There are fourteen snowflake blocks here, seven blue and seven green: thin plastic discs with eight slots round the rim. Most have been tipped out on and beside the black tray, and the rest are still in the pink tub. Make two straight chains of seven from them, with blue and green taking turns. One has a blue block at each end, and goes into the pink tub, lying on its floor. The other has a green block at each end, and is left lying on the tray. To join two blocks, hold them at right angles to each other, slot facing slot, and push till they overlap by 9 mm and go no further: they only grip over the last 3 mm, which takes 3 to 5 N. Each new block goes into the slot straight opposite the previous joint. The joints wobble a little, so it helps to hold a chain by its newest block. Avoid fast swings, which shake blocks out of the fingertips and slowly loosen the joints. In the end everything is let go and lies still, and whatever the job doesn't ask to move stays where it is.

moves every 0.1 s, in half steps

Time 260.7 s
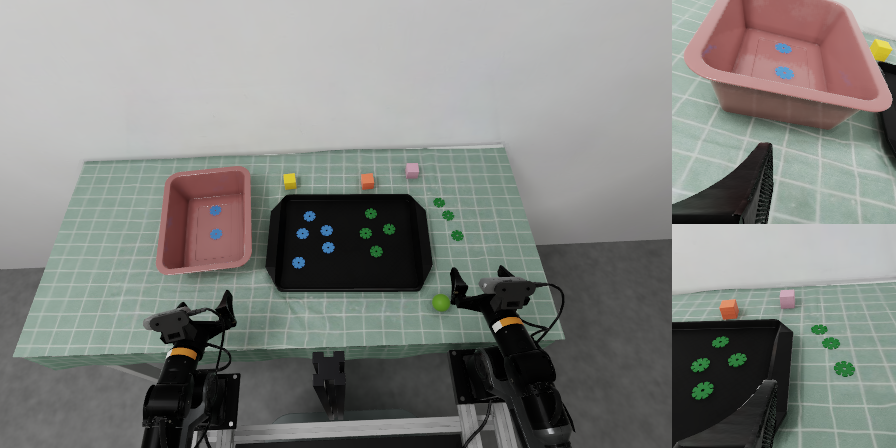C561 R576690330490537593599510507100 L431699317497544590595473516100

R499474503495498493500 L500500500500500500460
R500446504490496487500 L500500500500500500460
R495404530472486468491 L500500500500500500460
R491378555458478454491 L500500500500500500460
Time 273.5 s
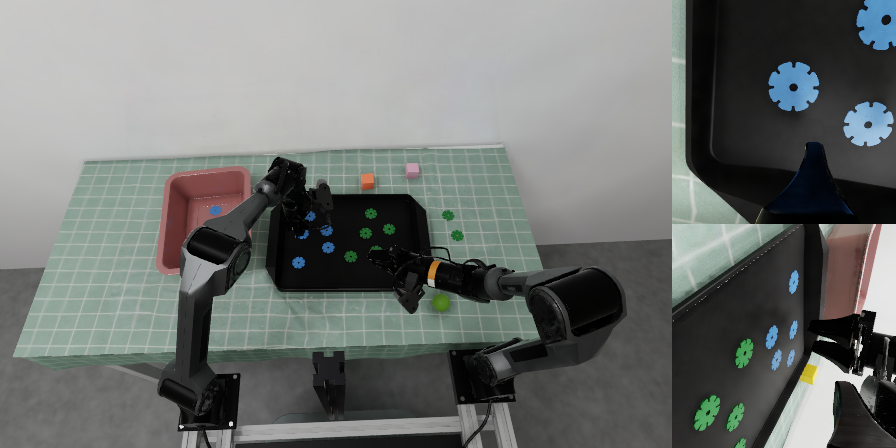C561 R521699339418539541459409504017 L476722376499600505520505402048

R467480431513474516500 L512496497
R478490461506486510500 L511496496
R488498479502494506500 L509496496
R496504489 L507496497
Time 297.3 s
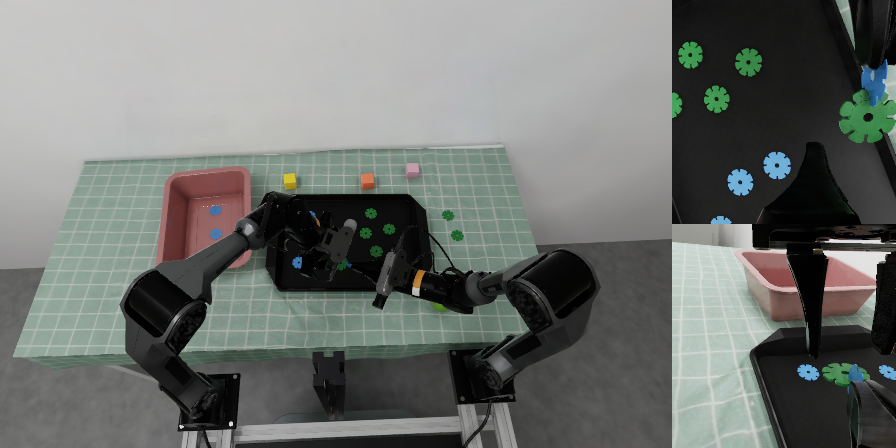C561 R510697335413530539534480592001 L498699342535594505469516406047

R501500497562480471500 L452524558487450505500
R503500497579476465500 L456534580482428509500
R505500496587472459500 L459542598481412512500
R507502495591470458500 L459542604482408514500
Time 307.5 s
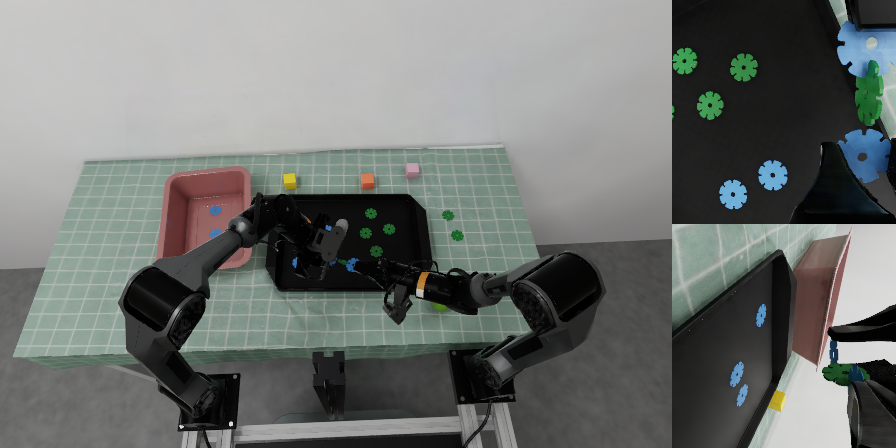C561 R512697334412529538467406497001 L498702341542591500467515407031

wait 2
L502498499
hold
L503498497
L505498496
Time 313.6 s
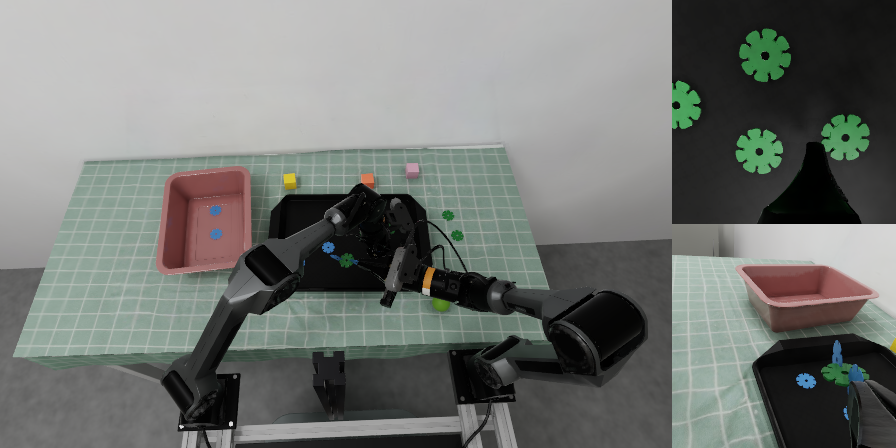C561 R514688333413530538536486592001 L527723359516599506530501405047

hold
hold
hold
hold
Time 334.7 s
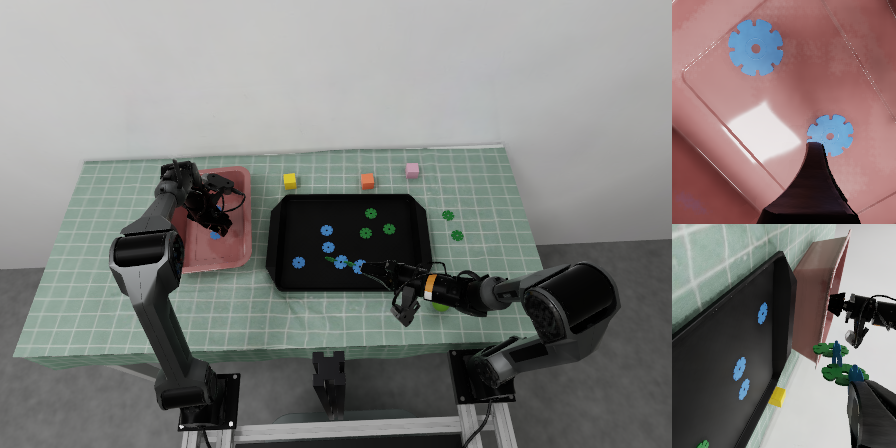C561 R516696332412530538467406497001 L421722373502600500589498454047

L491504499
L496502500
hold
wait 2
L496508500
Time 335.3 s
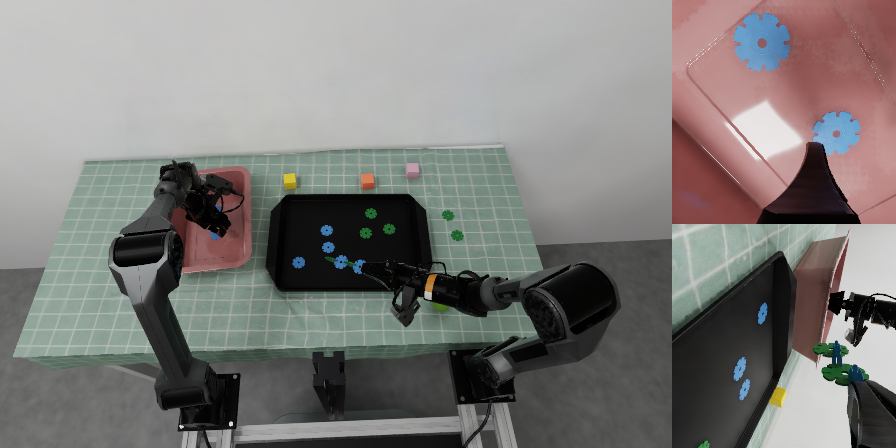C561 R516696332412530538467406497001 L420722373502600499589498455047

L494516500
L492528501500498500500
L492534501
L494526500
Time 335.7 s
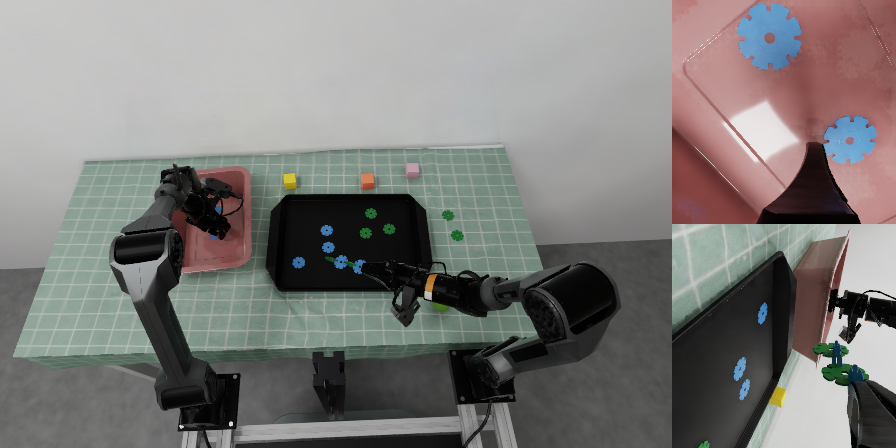C561 R516696332412530538467406497001 L419727373502600499590498456047

L498518501
L500518500
L500526500
L500526500
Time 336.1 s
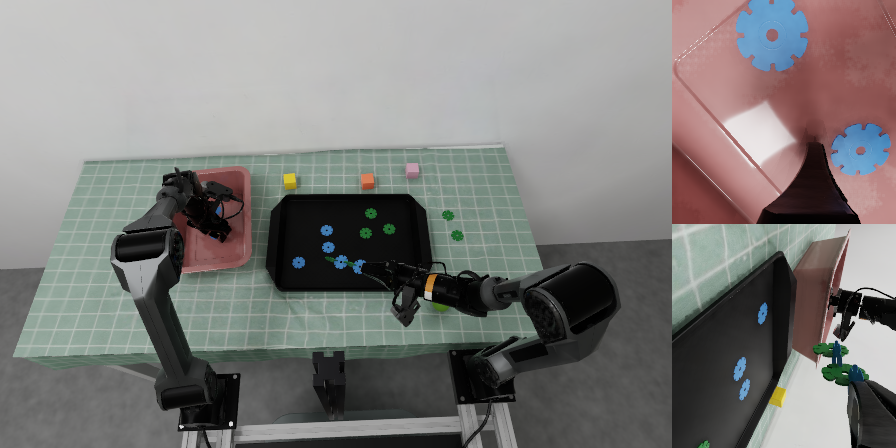C561 R516696332412530538467406497001 L419730373502600499590498456047

L500522500
L500522500
L500524500
L500524500
L500524500
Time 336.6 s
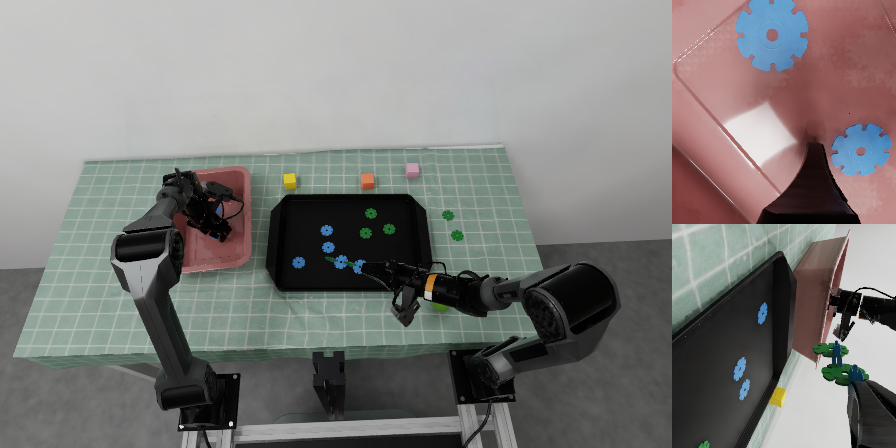C561 R516696332412530538467406497001 L419730373501600500590499456047

L500522500500502500478
L500522500500502500478
L504522494497502499489
L509522490495502498494
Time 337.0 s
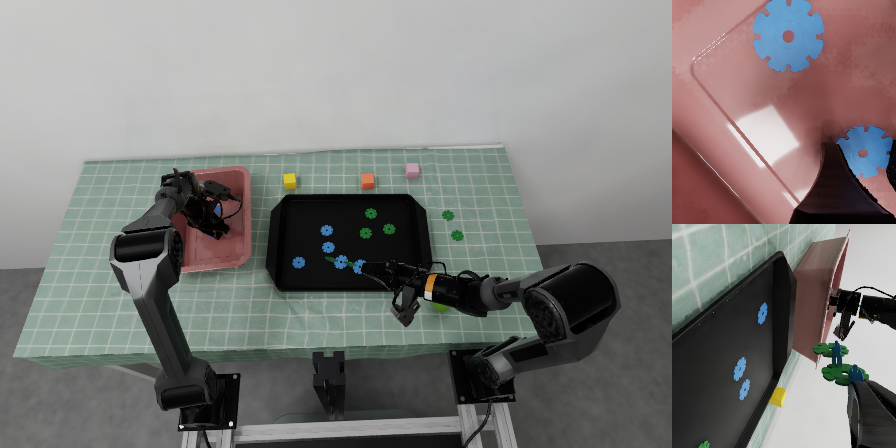C561 R516696332412530538467406497001 L417730374500600502590501457031

L509522490495502498494
L509522490495502498494
L509522490495502498504
L509522490495502498500
L509522490
L509522490495502498500
L509522490495502498500
L507522491495502498500
L507522491495502498500
L509522490495502498500
L509502490495502498500
L509482490495502498500
L522450485499516496500
L537418484504532494500
L567384478512558491500
L593370470517576489500
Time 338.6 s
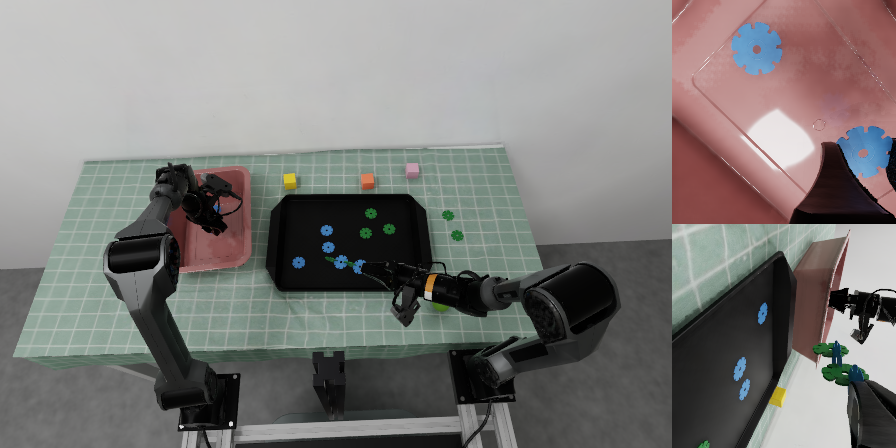C561 R516696332412530538467406497001 L422717372503600506581501441031

L620380460521586488500
L633392455521590488500
L647422447520592486500
L657444441520592486500
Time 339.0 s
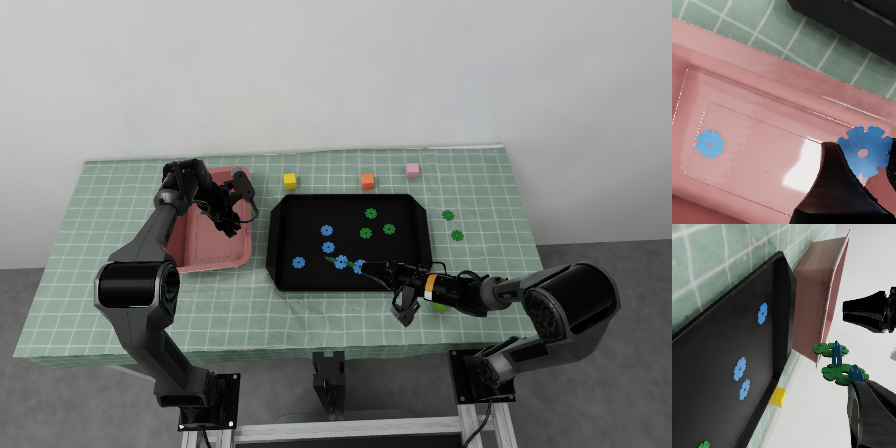C561 R516696332412530538467406497001 L442701365513598514544507411031

L662480437520590486500
L663504438523590487500
L659528444525588486500
L653540446526588485500
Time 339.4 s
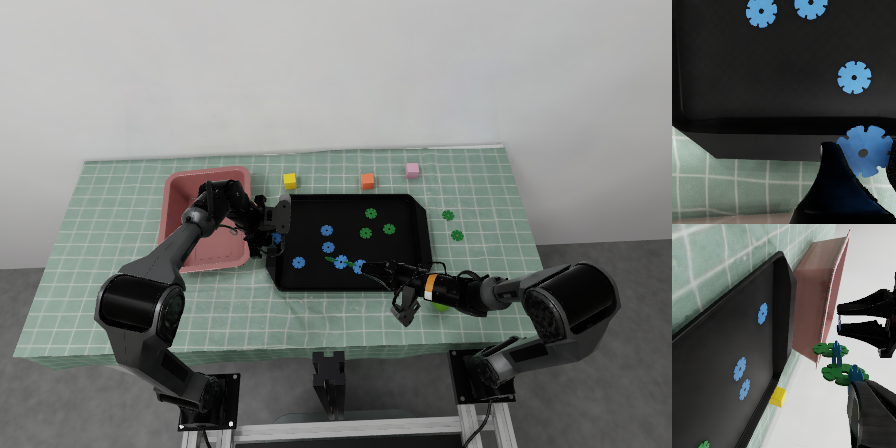C561 R516696332412530538467406497001 L467704354527595513496515401031

L634530454523572487500
L615518459517554489500
L581504470506530493500
L556496478497516497500
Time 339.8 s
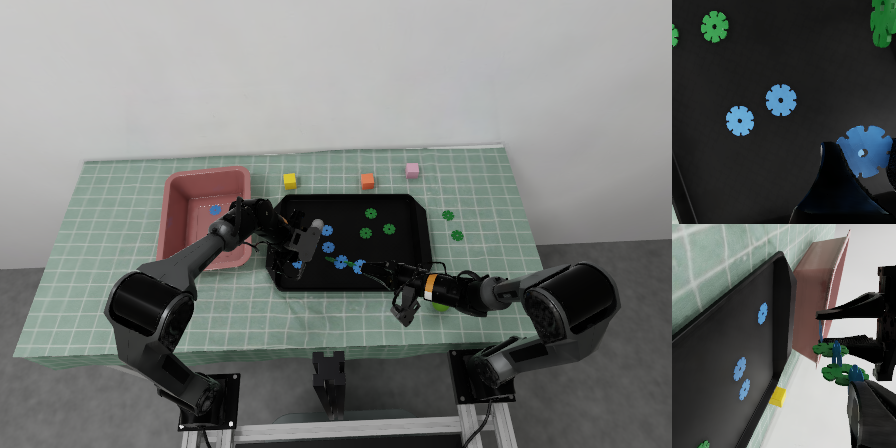C561 R516696332412530538467406497001 L483707348534593512469523408031

L532494488496508500500
L519492493
L512494493
L510494494
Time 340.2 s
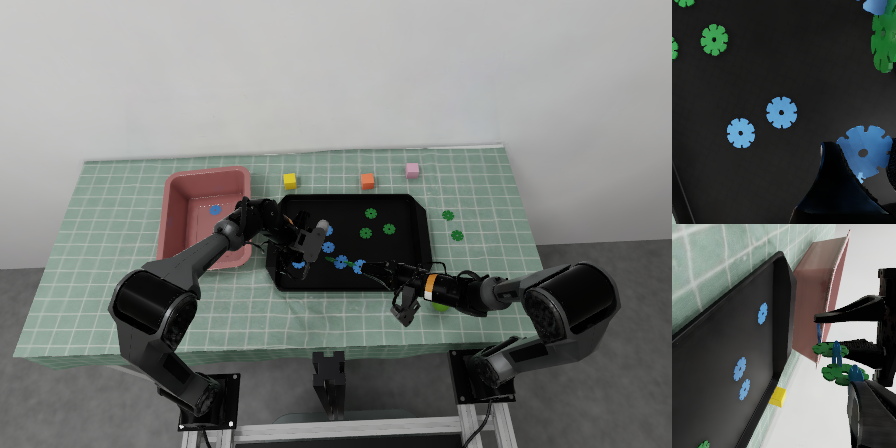C561 R516696332412530538467406497001 L485707348535593511468523408031

L510494494
L509494494
L507496495
L506498498
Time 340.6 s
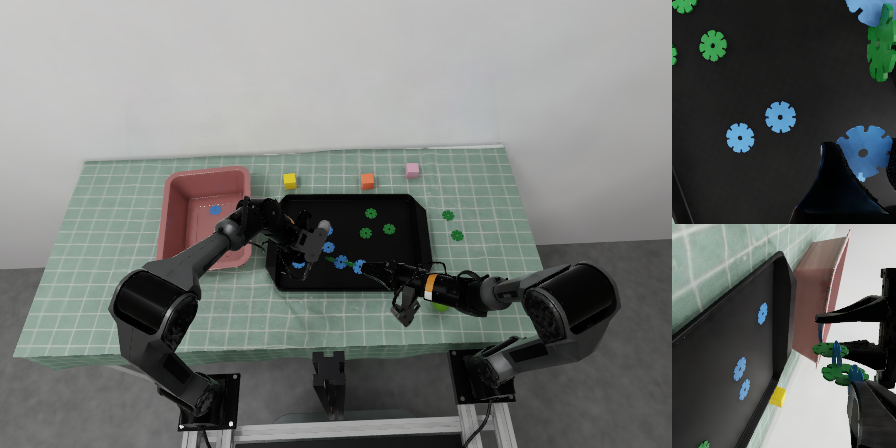C561 R516696332412530538467406497001 L486707347535593510467522408031

L504498499
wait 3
L503498497497496497500
L506500493494494496500
L509498490492494497500
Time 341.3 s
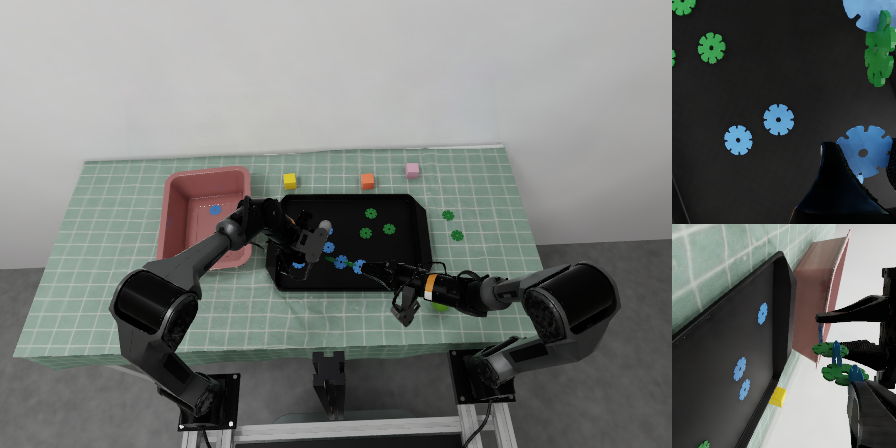C561 R516696332412530538467406497001 L487707346535593509468521408031

L513498489491492495500
L515498488492494497500
L516496492495498498500
L514496492495500498500
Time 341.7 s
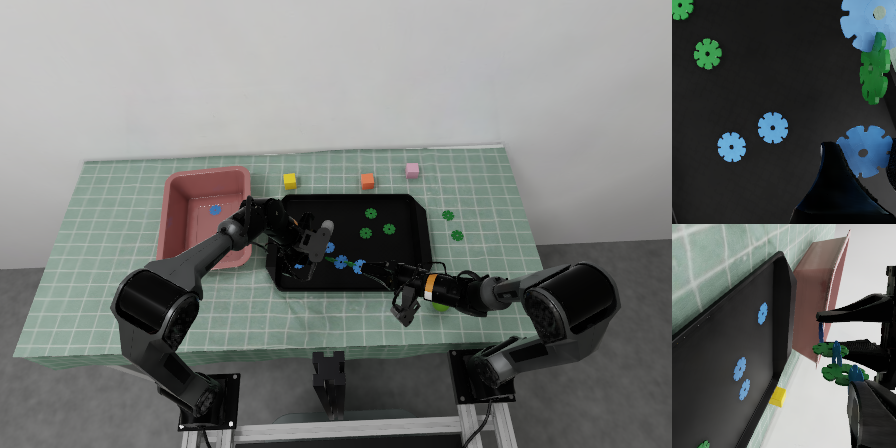C561 R516696332412530538467406497001 L489706345536593507470518406031

L511496496
L509498496496500500500
L509498496
L507498495
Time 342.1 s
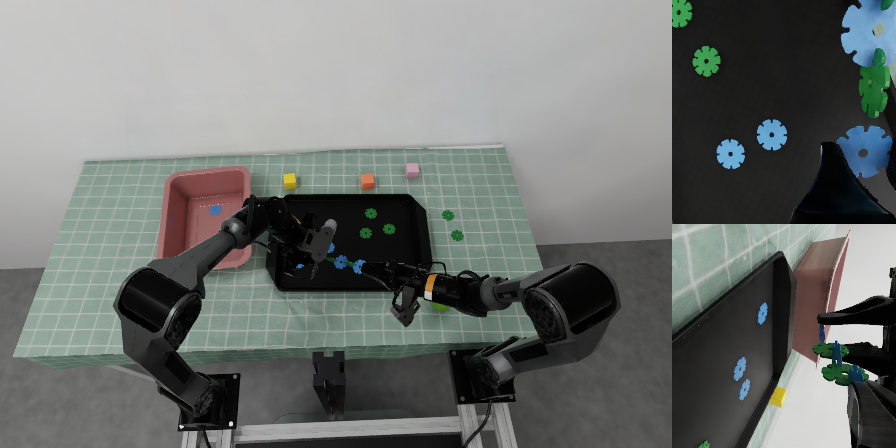C561 R516696332412530538467406497001 L490706344536593505470517406031

L503498497
hold
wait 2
L504498499498500501500
L506498500
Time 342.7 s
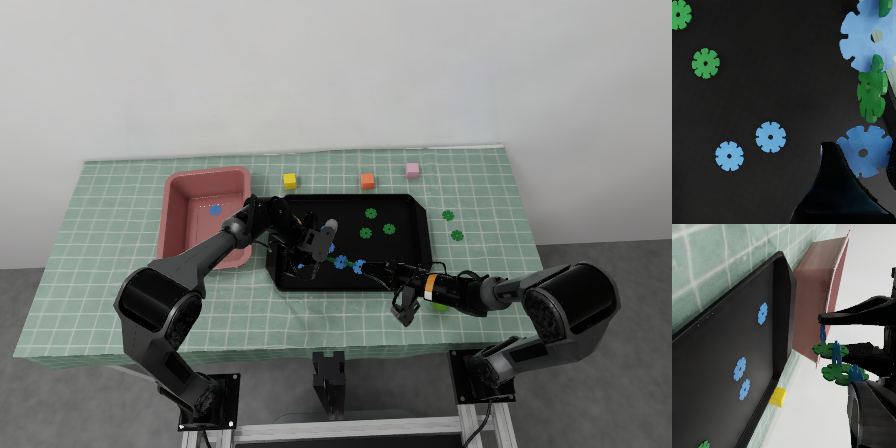C561 R516696332412530538467406497001 L491705344536593504470516406031

L506498498
L504498499
L504500499
L504500499498502501500
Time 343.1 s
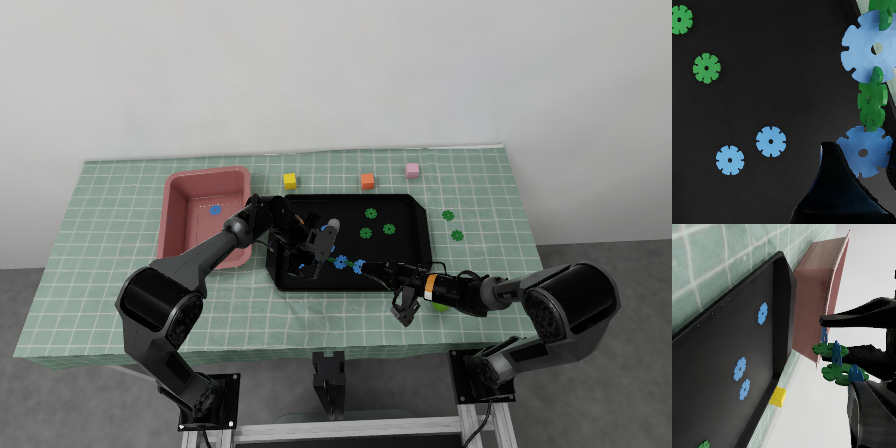C561 R516696332412530538467406497001 L492705344536593504470515406031

L504500499
hold
hold
hold
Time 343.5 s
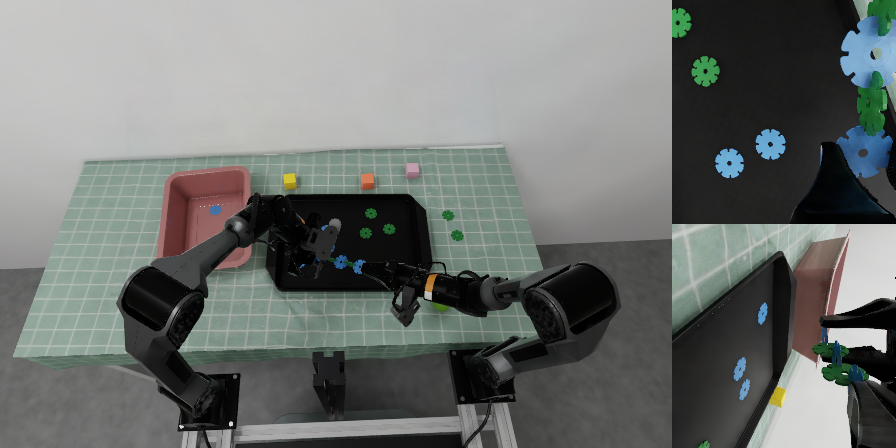C561 R516696332412530538467406497001 L492705344536593503469515406031

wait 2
L504498499
L509496496
L510496494
L512496493
L513494495
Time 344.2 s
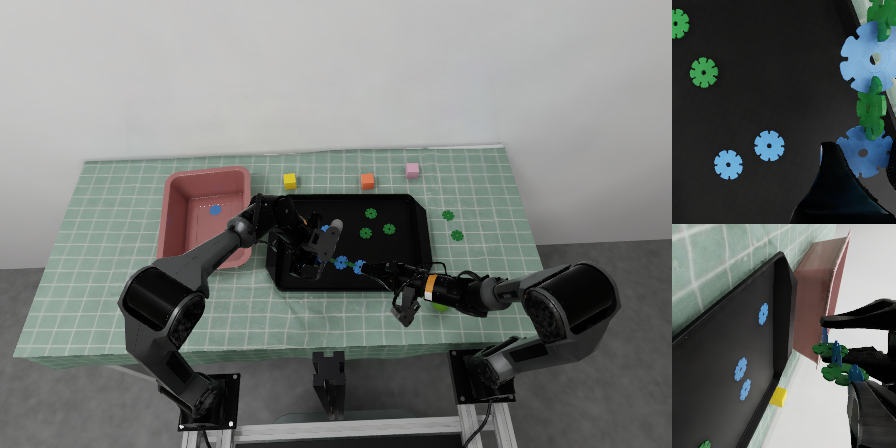C561 R516696332413530538467406498001 L493705343535594503469514406031

L515494494
L513494495
L513494495
L513494495
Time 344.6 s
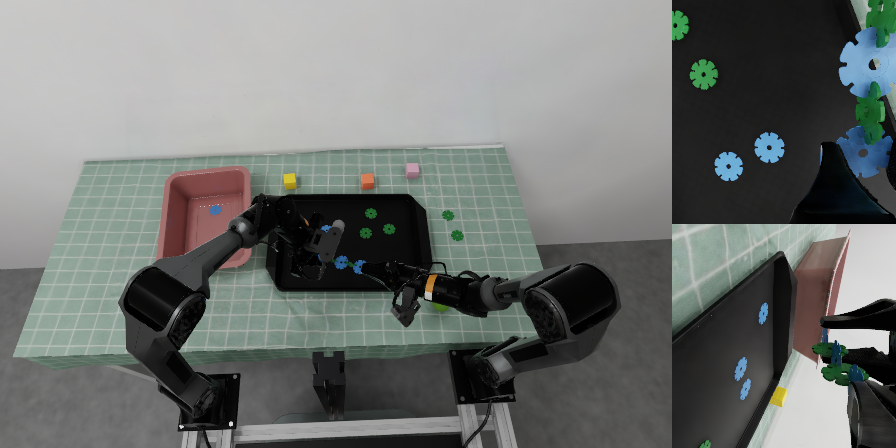C561 R516696332413530538467406498001 L493705343534594503469514406031

L511494496
L509494496
L509494496
L509494496
L509496496
L509496496
L507496497
L504498499
L502498499
L502498499499500498517
L502498499499500498517
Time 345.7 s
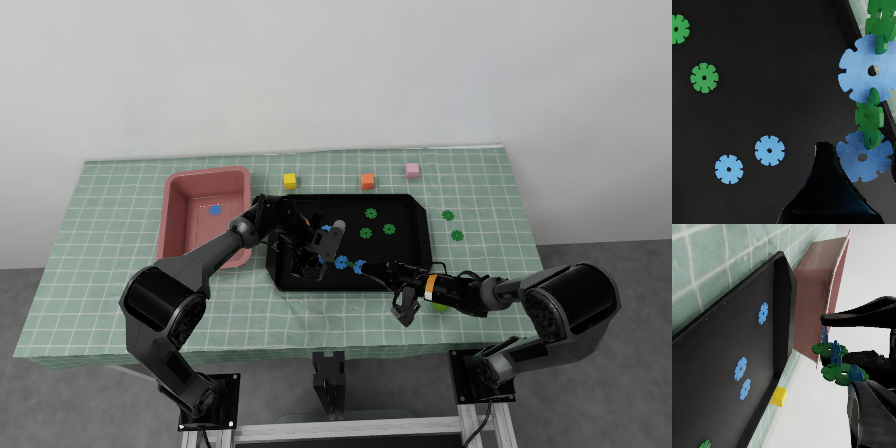C561 R516696332413530538467406497001 L495704343535593503469515406042

L498500501500500500511
L487504505
L483504507
L485504506
L487504505
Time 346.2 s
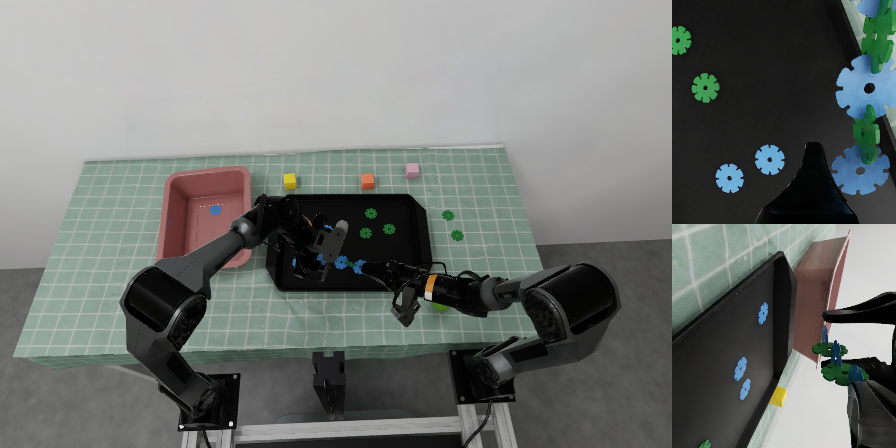C561 R516696332413530538467406497001 L496704342536593502469515406048

L462498513
L437492520
R500500500482506509500 L440492532499490503500
R502500499463512516500 L454498542496482501500
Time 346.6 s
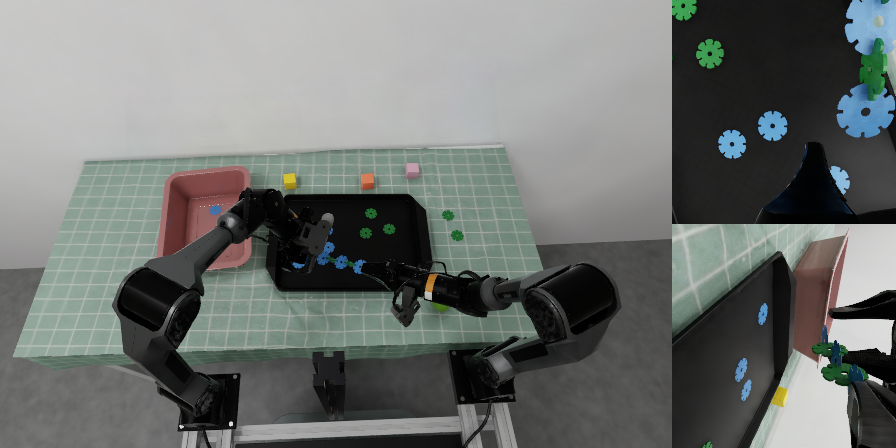C561 R516696332413530538469405502001 L487703346535594504473514405048

R502500499438520529500 L495498569492456501500
R503498497420526538500 L528498592488436503500
R505498496411530541500 L558506598484420504500
R505498496407530543500 L576512590483416505500
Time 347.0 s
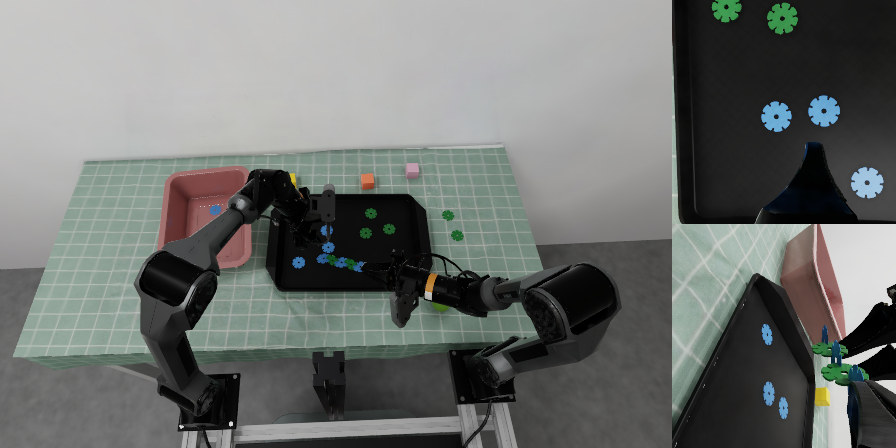C561 R516696332413530539490411545001 L492702362531594510507508401048

R506498493405530544500 L593526573483416505500
R506496493405530544500 L599536560483416505500
R508496493405530544500 L601550544483416505500
R508496493405532544500 L601560533484416504500
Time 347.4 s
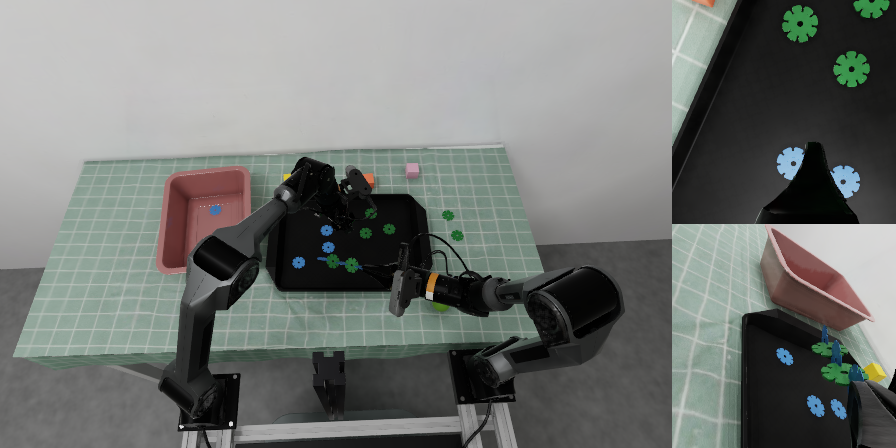C561 R516695332413530538519448583001 L508709372523596513552500415048

R508498493418528538500 L589568519486424503500
R507498495431524531500 L576570509489432504500
R505498496459514521500 L551560504494458502500
R506498498478508511500 L532550500498478501500
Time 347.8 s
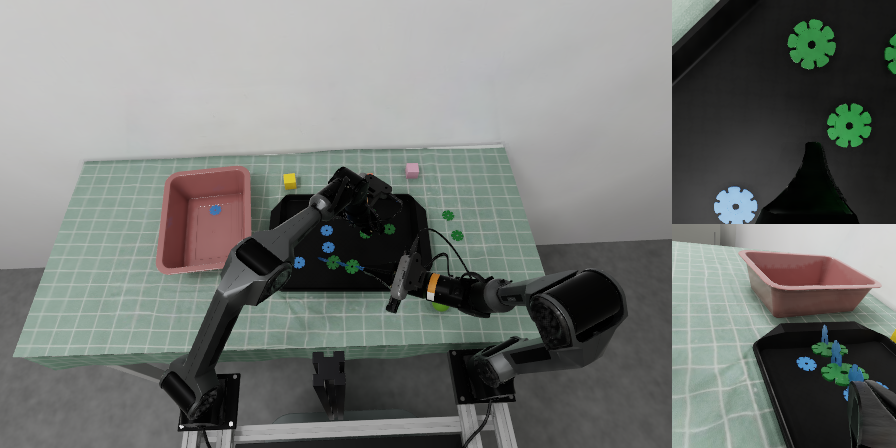C561 R517695332413530538535483592001 L519721373515598513578496437048

R506500498493502505500 L518528502502494499500
R503500497 L514510508
R503498497 L514500508
R503500497 L511500506
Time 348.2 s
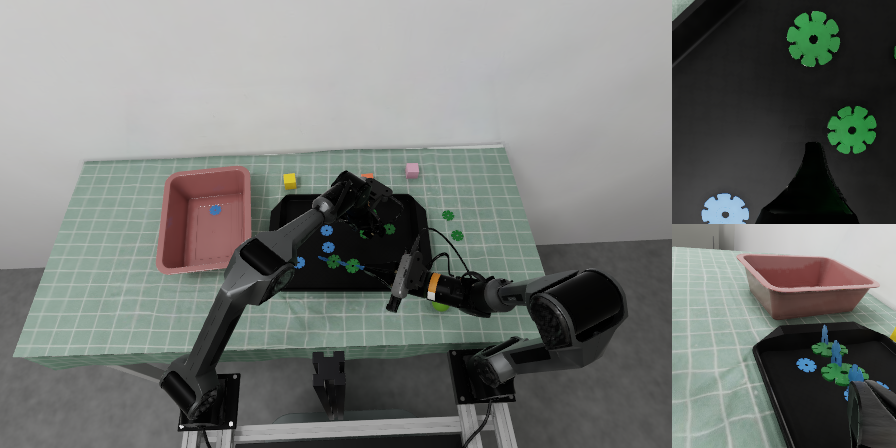C561 R517694332413530539536485592001 L519723373514598512579496439048

R503502497 L511500506
L510500505
L510500503
L507500502
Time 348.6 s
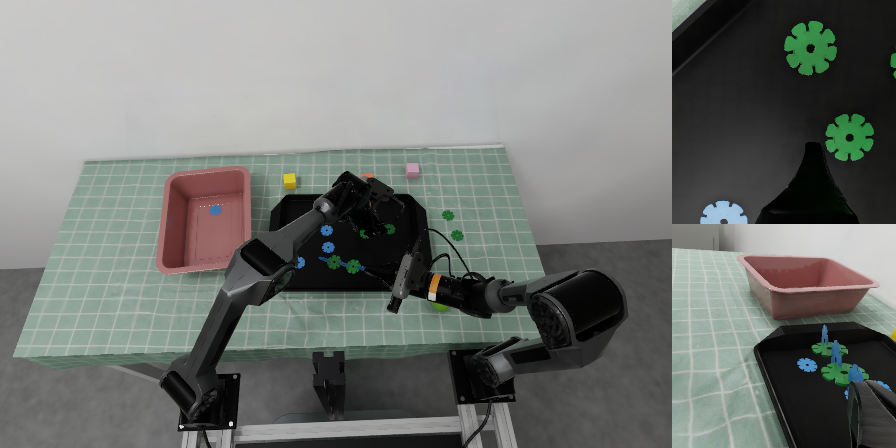C561 R517694332412529539536485592001 L520723374515598514579497438048

hold
hold
hold
hold
L505506507501500502460
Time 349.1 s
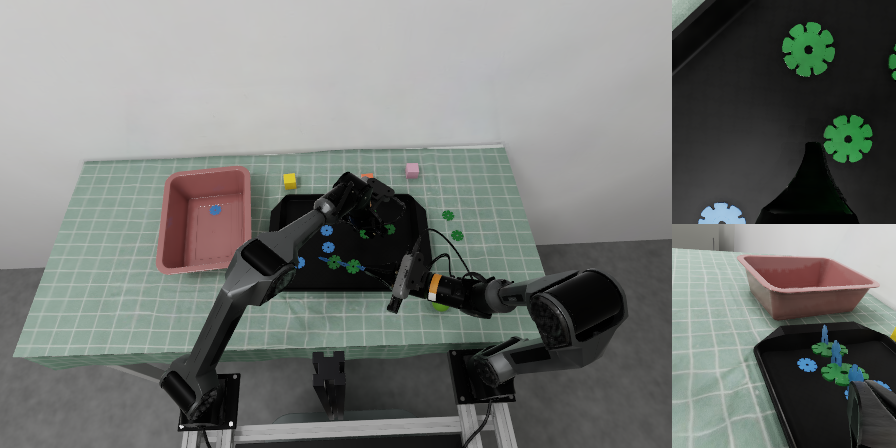C561 R517694332412529539536485592001 L521723374515598515579497438041

L511514511499500503460
L513522512500498504467
L512526508498498505487
L505526502498498505500
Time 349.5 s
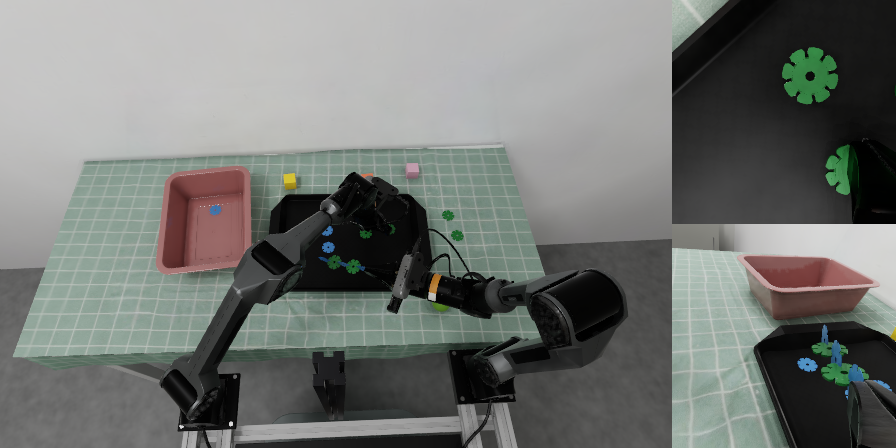C561 R517694332412529539536485592001 L524727377515598516579498439000

L499522498
L496520495
L497520497
L499522496
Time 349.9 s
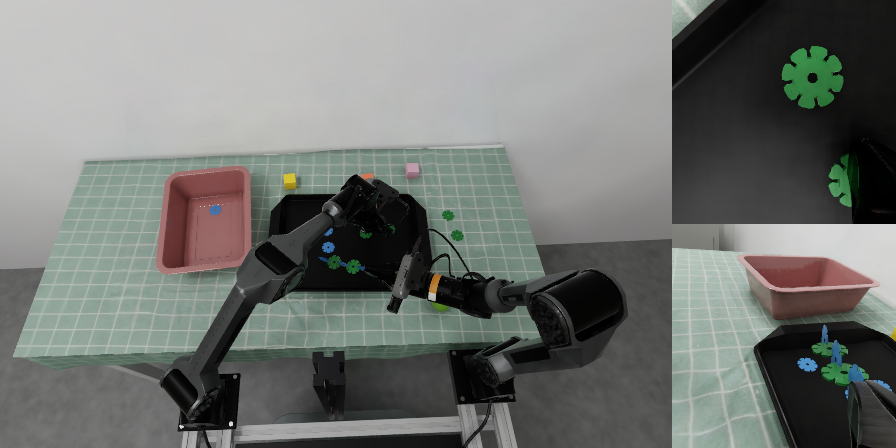C561 R517694332412529539536486592001 L524729377514598516579499439000

L496528495
L496524495
L495522493
L487522484495500504500
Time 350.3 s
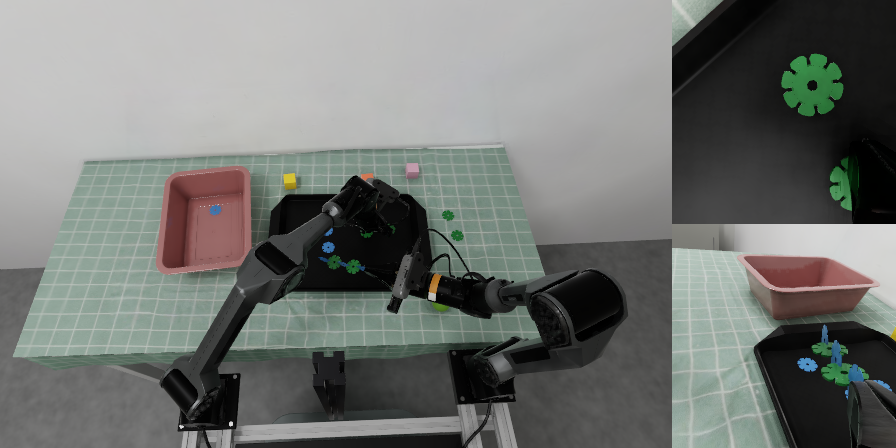C561 R517694332412529539536486592001 L524730378515597517579499439000

L480522478495502504500
L473522470493500505500
L468522463491500506500
L464522458491500506500
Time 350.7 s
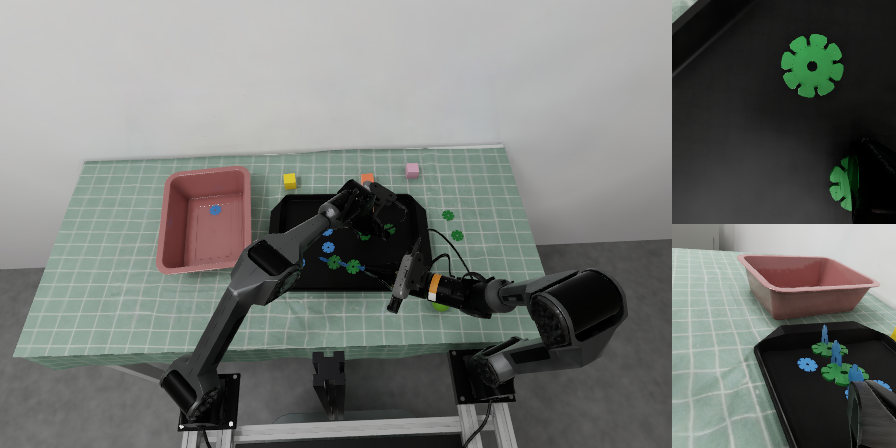C561 R517694332412529539536486592001 L522730375516597518579498439000

L462522457493500505500
L459522456493500505500
L459522456494500507500
L459522456492500507500
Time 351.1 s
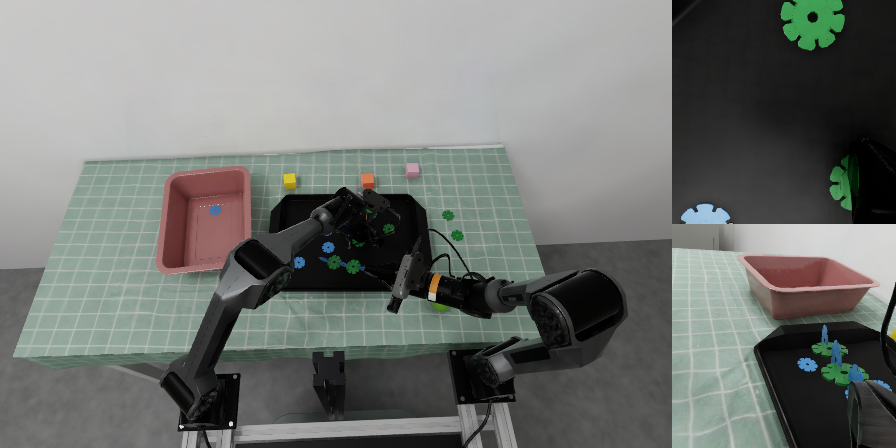C561 R517694332412529538536486592001 L518730370516597518579498439000

L459520456491500506500
L461520455491500506500
L462520457491500506500
L463520461494500507500
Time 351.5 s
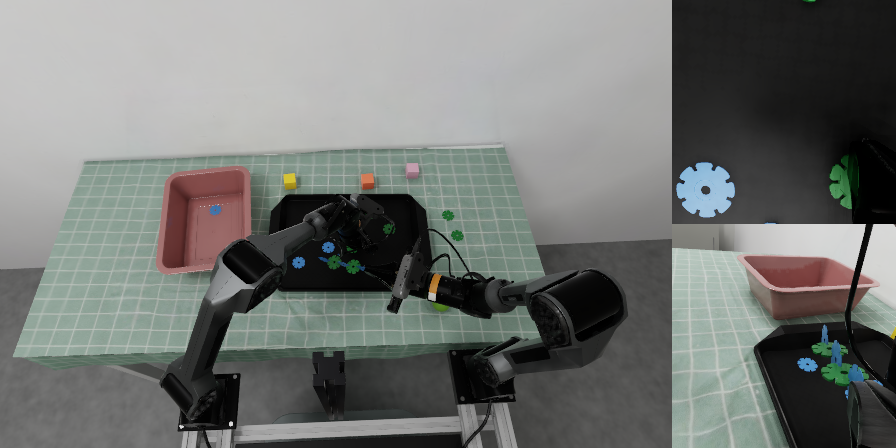C561 R517694332412529538536486592001 L514730365516597518579498439000

L465520464494500507500
L471514470494500507500
L478508476491500506500
L482494481491500506500
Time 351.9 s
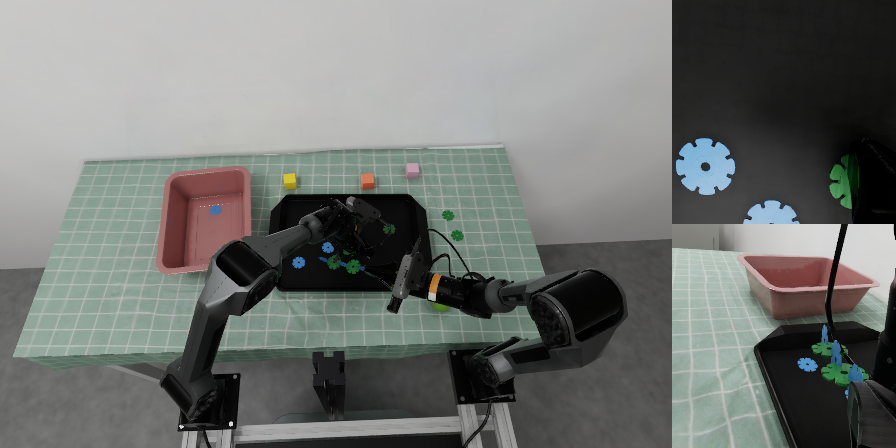C561 R517694332412529538536486592001 L512730363516597518579498439000

L483480483493500505500
L483468485494500507540
L487460490495500504540
L493462494498500501536
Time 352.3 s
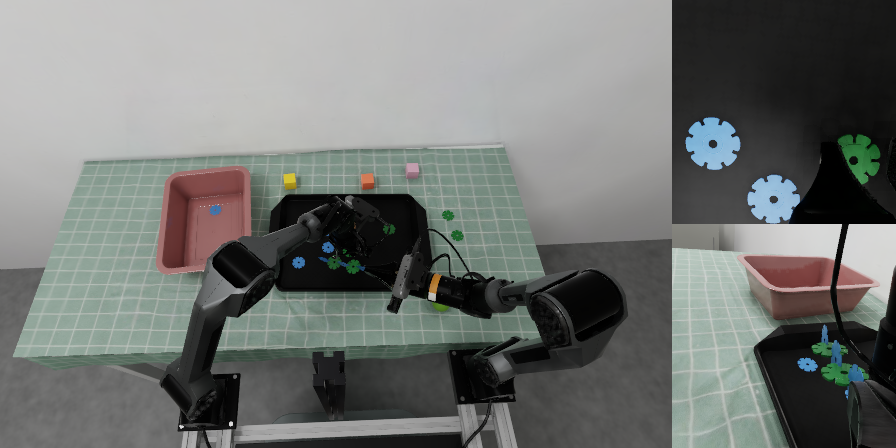C561 R517694332412529538536486592001 L511726362513598515579499439037

L496464495498500501516
L497476497498500501505
L496484495
L496490495
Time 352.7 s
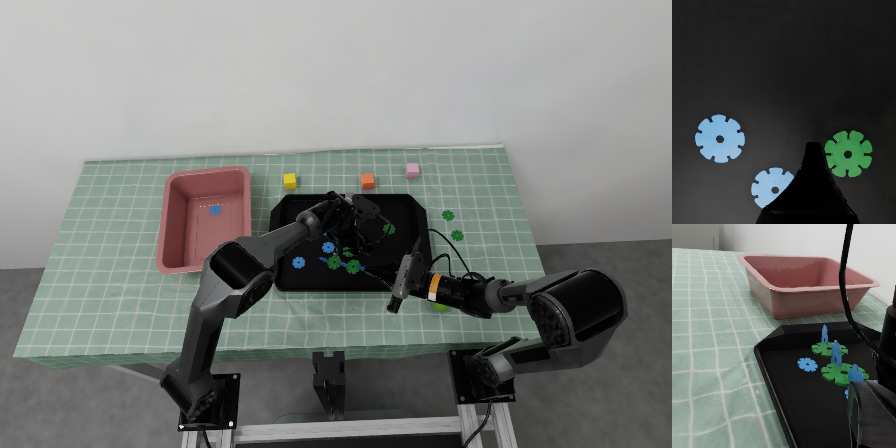C561 R517694332412529538536486592001 L511723362513598515579499439048

L496490495
L496490495
L496490495
L497492497
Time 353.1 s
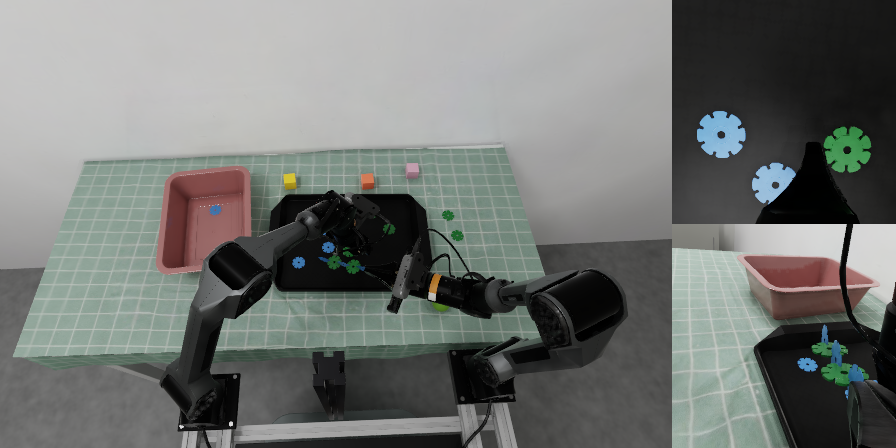C561 R517694332412529538536486592001 L510723362513598515579499439048

L497496499
hold
hold
hold
L499504498496488501500
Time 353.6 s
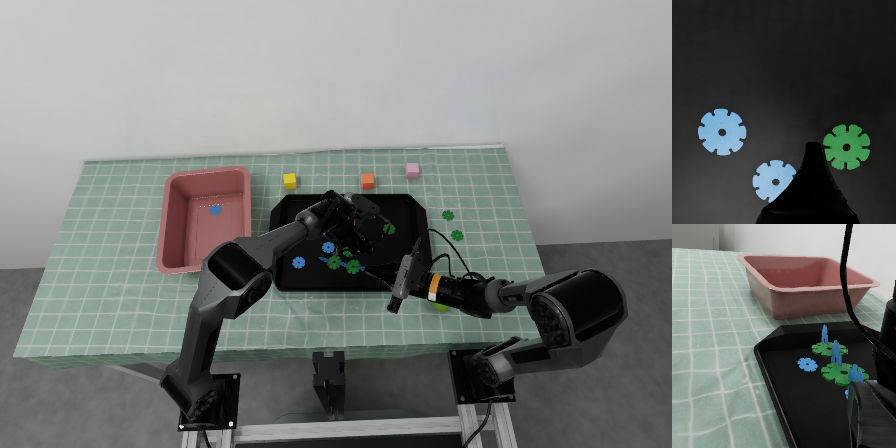C561 R517694332412529538536486592001 L510722361513598515580499439048

L499506496492476501500
L497512497488458503500
L496520495484448504500
L496526491481444505500
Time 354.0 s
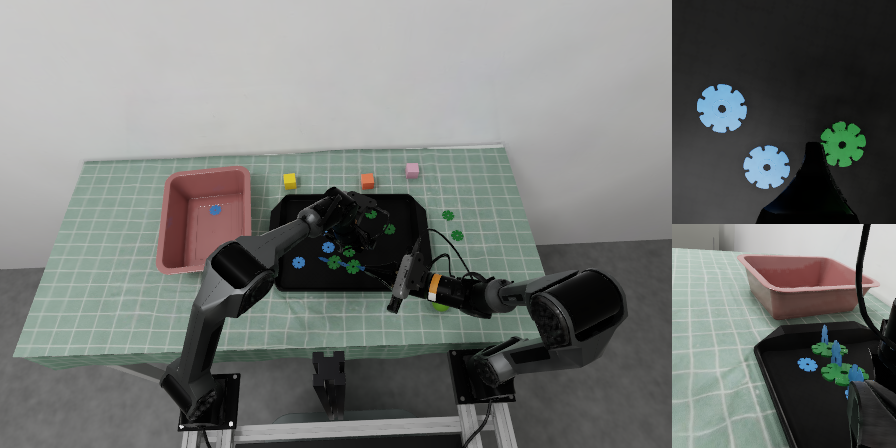C561 R517694332412529538536486592001 L510722361510599511591496459048

L494528491481444507500
L494528491481444507500
L494526491481442507500
L494526491481442507500
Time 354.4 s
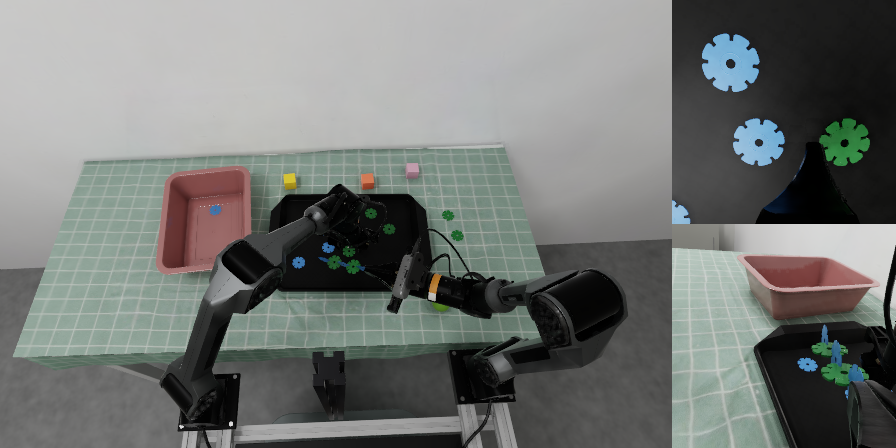C561 R517694332412529538536486592001 L510725361505600505599495489048

L495526493480442508500
L496526495485460506500
L496524495491478504500
L496530495494490502500
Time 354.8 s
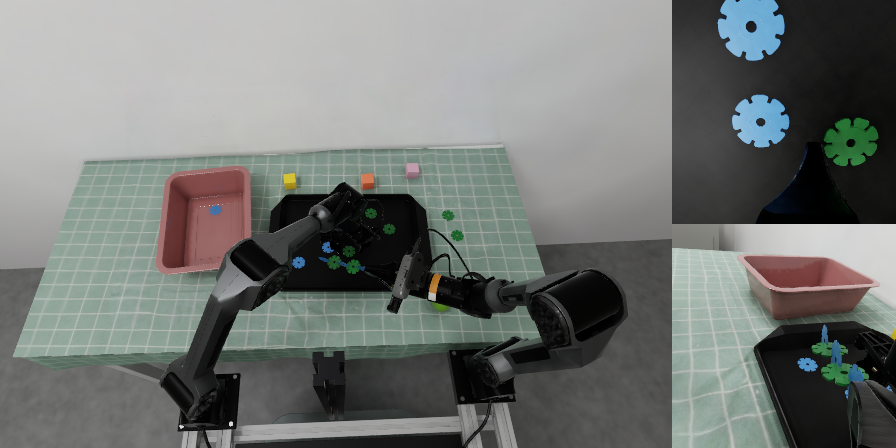C561 R517694332412529538536486592001 L509727360502600499600498508048

L497536497
L497538497
L497538497
L497534497
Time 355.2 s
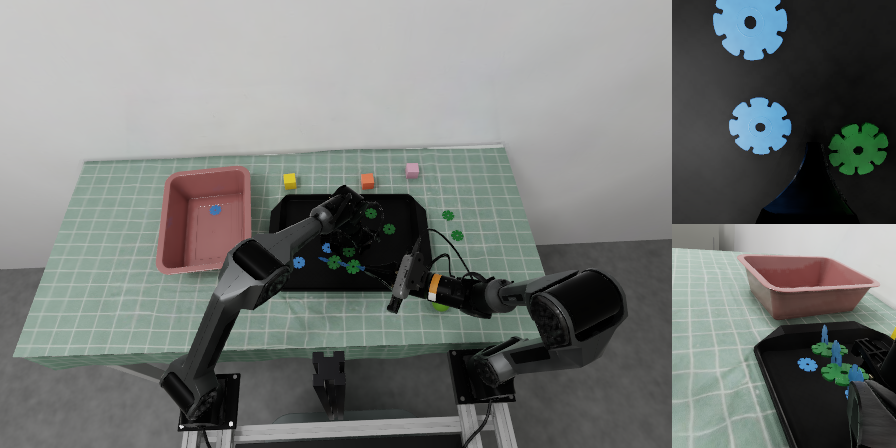C561 R517694332412529538536486592001 L509730360501600499600499509048

L497530497
L495526498
L495524498
L495524498498496501477
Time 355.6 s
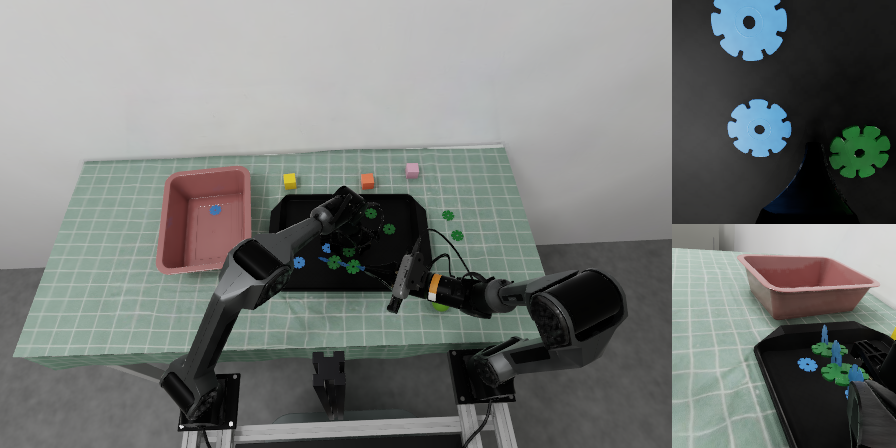C561 R517694332412529538536486592001 L509730360501600499600499509042

L497524497498498501477
L497524497498498501489
L497522497498498501494
L497522497498498501494
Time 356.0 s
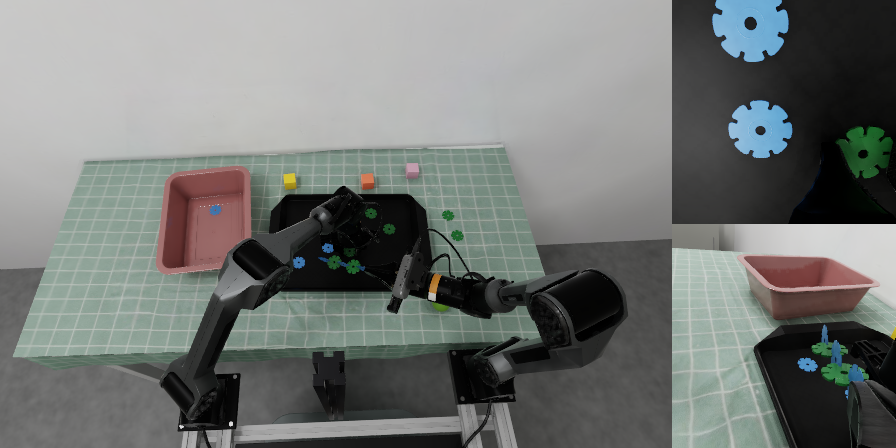C561 R517694332412529538536486592001 L509730360502600499600498509032

L497522497498498501494
L497522497498498501504
L499522496
L499522496
L499522496
L497522497
L497522497
L499522496
L499522496
L499502496
L497480497
L491464499501514502500
